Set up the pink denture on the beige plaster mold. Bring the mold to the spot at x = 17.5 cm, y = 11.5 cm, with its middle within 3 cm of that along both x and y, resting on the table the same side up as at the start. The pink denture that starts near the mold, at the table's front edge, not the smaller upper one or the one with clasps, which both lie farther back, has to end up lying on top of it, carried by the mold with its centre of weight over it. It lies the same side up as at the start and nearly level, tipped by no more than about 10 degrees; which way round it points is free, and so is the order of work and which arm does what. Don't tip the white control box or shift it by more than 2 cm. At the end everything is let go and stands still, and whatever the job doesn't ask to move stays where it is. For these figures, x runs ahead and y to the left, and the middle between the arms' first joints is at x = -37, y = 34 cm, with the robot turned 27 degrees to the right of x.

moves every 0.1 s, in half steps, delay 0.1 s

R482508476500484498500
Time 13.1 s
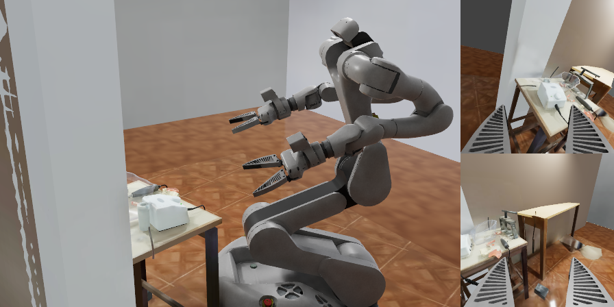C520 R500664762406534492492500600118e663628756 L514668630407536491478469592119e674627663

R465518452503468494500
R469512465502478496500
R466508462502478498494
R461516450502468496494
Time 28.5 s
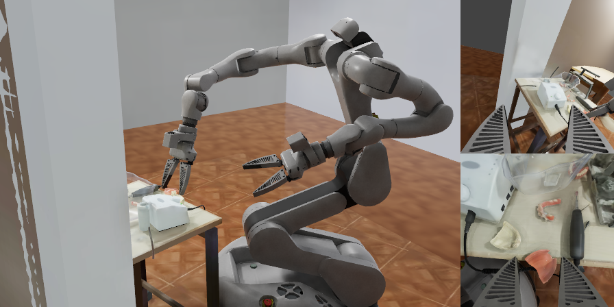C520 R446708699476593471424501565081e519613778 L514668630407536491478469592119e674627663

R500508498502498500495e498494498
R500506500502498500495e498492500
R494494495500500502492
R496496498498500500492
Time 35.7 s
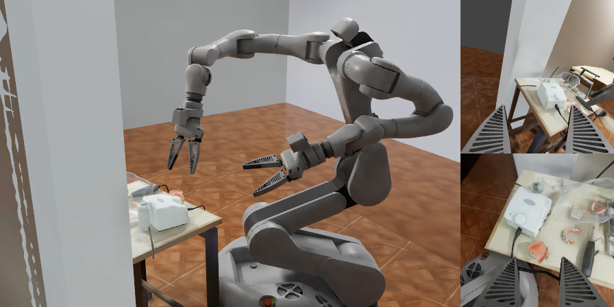C520 R456681684482593467412500547082e514594775 L514668630407536491478469592119e674627663

done
